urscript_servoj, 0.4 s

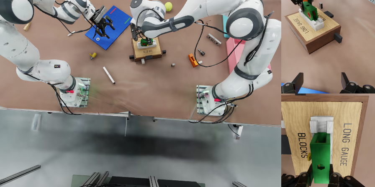R joints 26 34 38 -98 -33 109 -26, 354 -30 126, 3 -27 -96, 97 23 -3, 29. L joints 7 9 -23 -137 -51 127 135, 394 258 126, -27 -62 -73, -92 39 0, 73. Camera -246 9 1035, 22 1 -98, 6 -100 0
servoj([0.4582, 0.6002, 0.6604, -1.7074, -0.5685, 1.9017, -0.4538]) # right
rq_move(169) # right
servoj([0.1220, 0.1560, -0.4089, -2.3958, -0.8875, 2.2247, 2.3489]) # left
rq_move(35) # left

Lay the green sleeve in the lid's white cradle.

servoj([0.4571, 0.5818, 0.6525, -1.7422, -0.5750, 1.9472, -0.4414]) # right
rq_move(130) # right
rq_move(33) # left
